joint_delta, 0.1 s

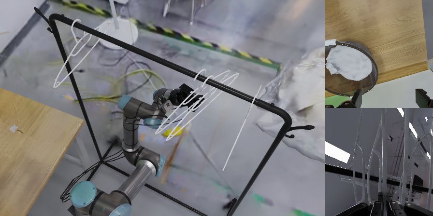R joints 194 -211 112 -153 -47 -26, -198 -810 566, -72 7 69, -69 6 -72, 8. L joints 73 -125 111 -103 -81 -15, 379 356 436, 48 2 -88, -1 100 1, 87. Camera -566 -134 1671, 34 -42 -84, -76 -65 1

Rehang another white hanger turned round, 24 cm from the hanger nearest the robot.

R503504499499499496492 L500500500500500500501
